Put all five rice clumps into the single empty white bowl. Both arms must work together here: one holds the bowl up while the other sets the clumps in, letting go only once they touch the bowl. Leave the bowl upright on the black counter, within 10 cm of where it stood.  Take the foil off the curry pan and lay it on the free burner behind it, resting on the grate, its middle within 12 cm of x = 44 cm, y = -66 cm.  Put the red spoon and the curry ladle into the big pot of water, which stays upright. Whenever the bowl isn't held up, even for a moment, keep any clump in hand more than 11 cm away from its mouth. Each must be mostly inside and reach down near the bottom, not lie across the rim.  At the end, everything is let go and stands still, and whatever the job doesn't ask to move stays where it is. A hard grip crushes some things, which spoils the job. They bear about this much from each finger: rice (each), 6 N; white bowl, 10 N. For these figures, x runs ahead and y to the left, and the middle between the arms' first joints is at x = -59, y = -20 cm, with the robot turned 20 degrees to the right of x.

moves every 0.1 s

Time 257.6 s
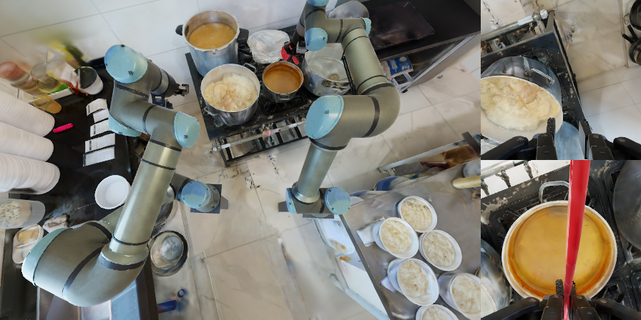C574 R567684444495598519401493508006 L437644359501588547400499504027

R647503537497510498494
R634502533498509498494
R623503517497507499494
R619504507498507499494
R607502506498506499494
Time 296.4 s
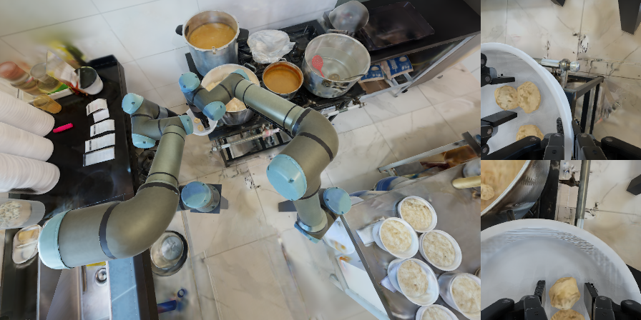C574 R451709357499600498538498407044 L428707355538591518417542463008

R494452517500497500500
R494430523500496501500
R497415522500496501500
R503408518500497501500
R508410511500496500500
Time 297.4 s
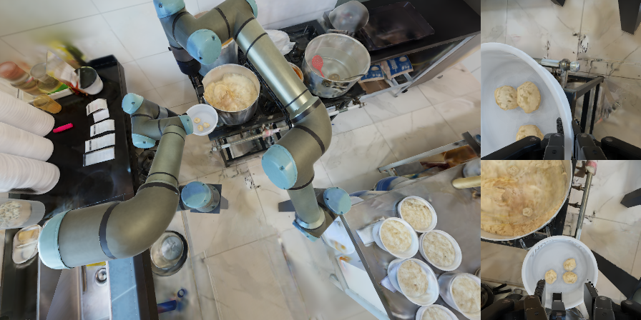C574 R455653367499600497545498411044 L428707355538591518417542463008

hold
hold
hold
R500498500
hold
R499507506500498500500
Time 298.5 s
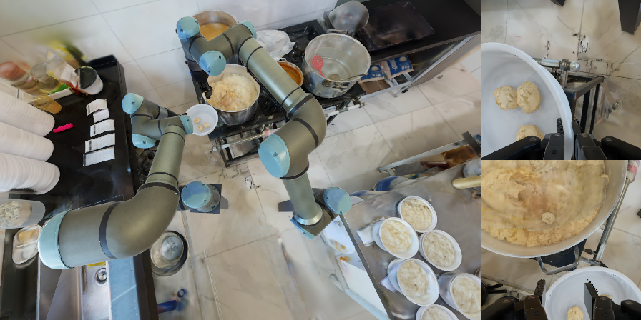C574 R456687388497600496560498420044 L428707355538591518417542463008

R525627554499484502500
R528615541499486502500
R527593528499488502500
R519560515499492501500
R509529506500496500500
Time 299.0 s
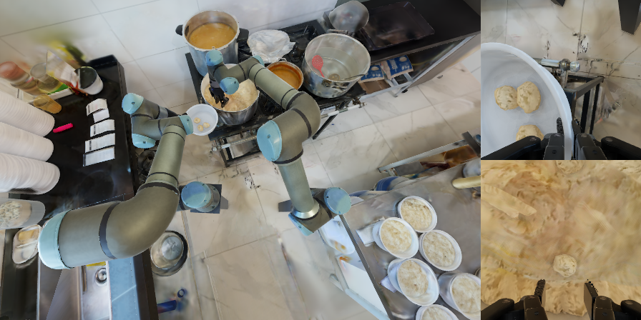C574 R467728402495600494574500432044 L428707355538591518417542463008

R503509501
R500503500
R500502499
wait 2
R501515501500498500500
R504539504502494500500
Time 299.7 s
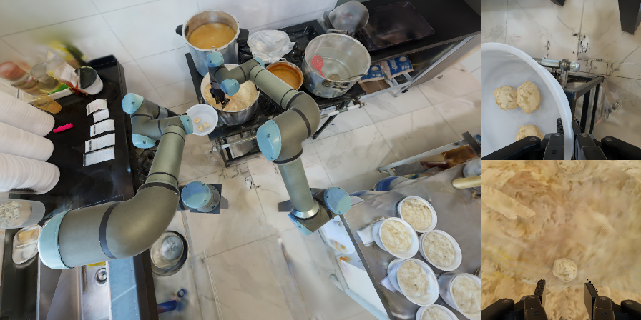C574 R467732403495600495575500434044 L428707355538591518417542463008

R506549505503493500500
R506533503502495500500
R503511501
hold
hold
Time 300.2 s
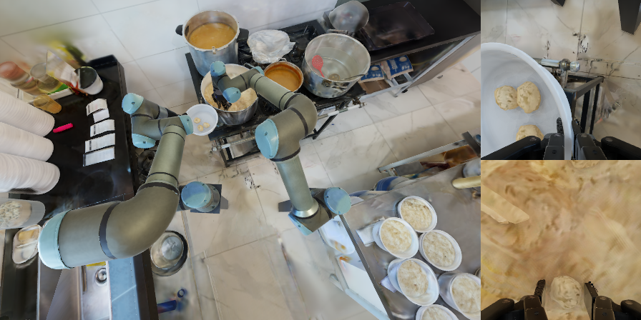C574 R468742404496600497578502438044 L428707355538591518417542463008

hold
R500501500500500500484
R500501500500500500484
R500501500500500500484
hold
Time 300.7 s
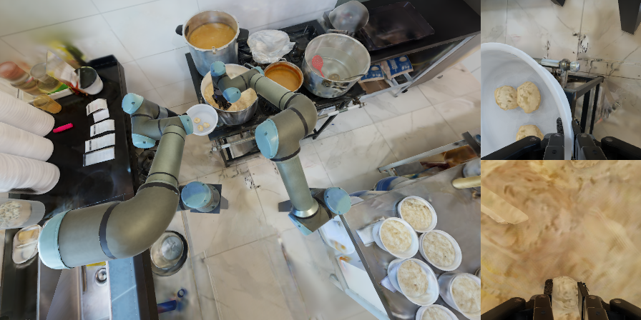C574 R468742404496600497578501438028 L428707355538591518417542463008

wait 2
R498495500500501500500
R491480500500503499500
R482456499500507499500
R473431496500509499500
R471412490500512499500
R470398482500513499500
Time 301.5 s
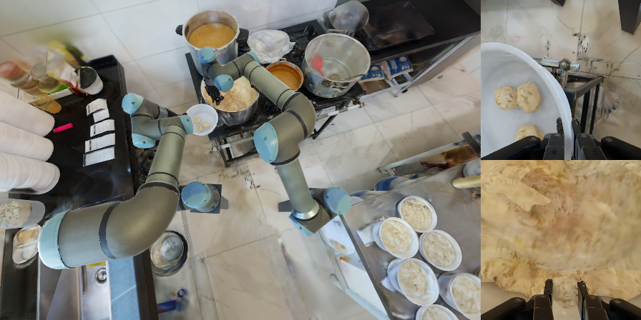C574 R461723402497600496572499430028 L428707355538591518417542463008

R473389473501515499500
R478387465501514499500
R485390459501514499500
R491400457501513499500
R497415458501512499500
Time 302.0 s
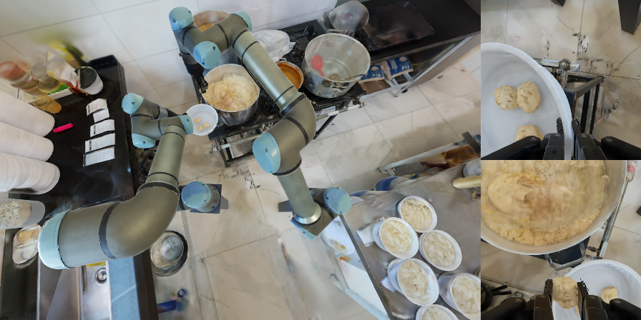C574 R452672386498600497553498415028 L428707355538591518417542463008

R500434465501509499500
R502457476501505500500
R501479489
R501493496
R500497499
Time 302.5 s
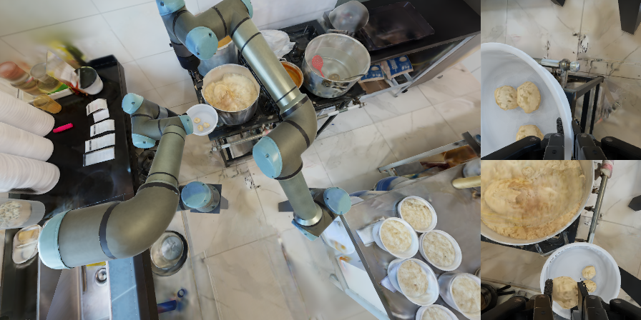C574 R452659378499600498548499412028 L428707355538591518417542463008

R500497499
R500497499
R500497499
R500498499
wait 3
R498504501
R493519501500502500500
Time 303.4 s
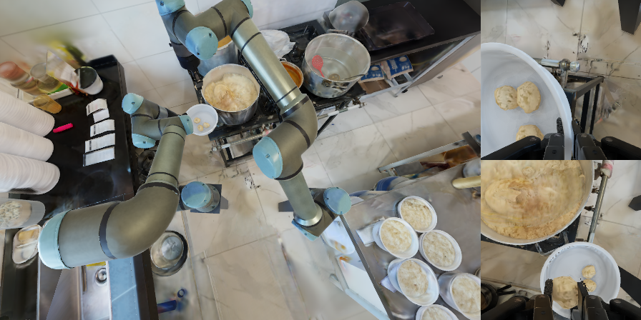C574 R452658378498600498548499412028 L428707355538591518417542463008

R488542501
R485564499499504499500
R486576495500504499500
R489583489500505499500
R495584482500505500500
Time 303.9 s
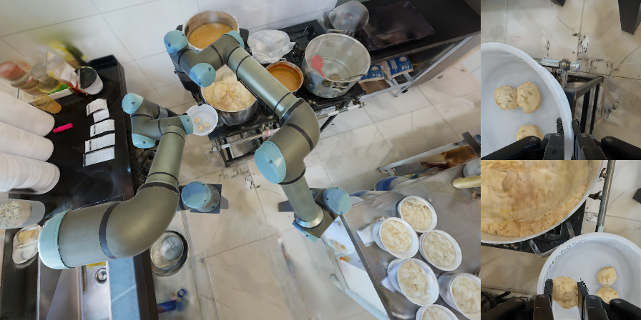C574 R446689376499600498542499409028 L428707355538591518417542463008

R500576479500504500500
R504561480500504500500
R504540485
R502518493
R500505498
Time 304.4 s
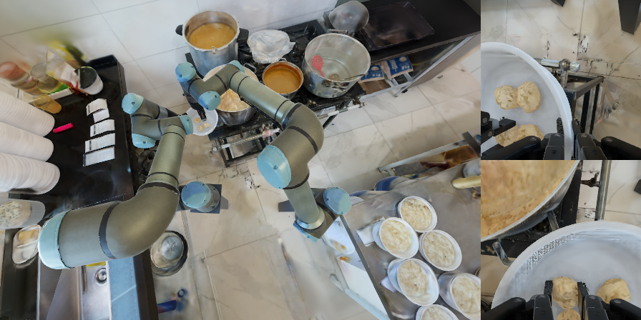C574 R447709369499600498538499408028 L428707355538591518417542463008

hold
hold
hold
R501501500500500500516
R501500500500500500516
R500500500500500500515
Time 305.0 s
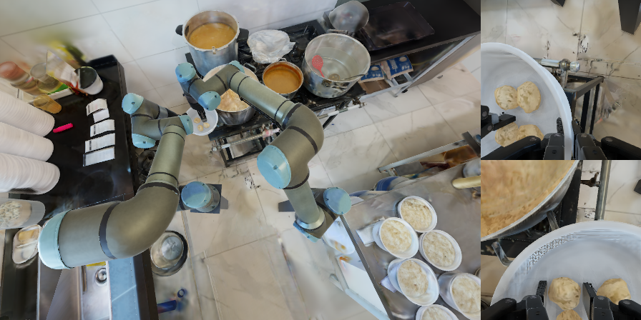C574 R447709369499600498538499408043 L428707355538591518417542463008

hold
hold
hold
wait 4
R503484506
R510448519500498500500
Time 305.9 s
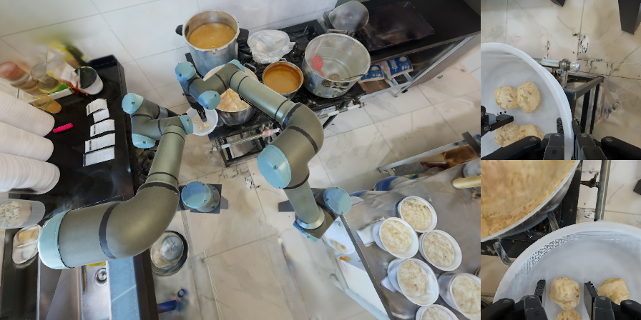C574 R447706370499600498538498408044 L428707355538591518417542463008

R518414528500496499500
R519417524500496500500
R512454512
R504488503
hold
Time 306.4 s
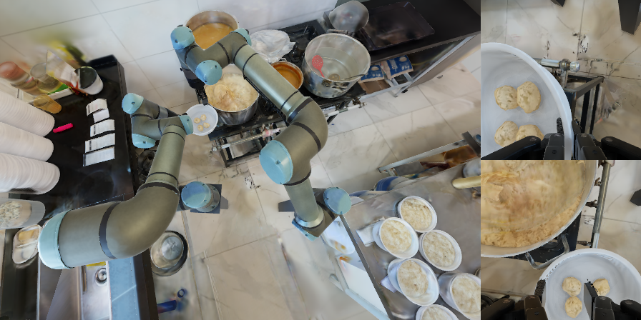C574 R453683377500600498542498409044 L428707355538591518417542463008

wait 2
R505509513500499500500
R521536547501496499500
R546572589500493499500
R539561572500494498500
R554572579499494499500
